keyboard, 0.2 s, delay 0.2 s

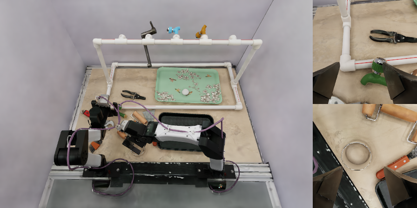R -109 906 296, -43 88 20, 44 2 90, 87. L -304 902 534, 8 25 97, 99 4 -9, 90. Camera 998, -2 86 51, 100 2 0

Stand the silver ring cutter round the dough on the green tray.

R> a2 f5 s3
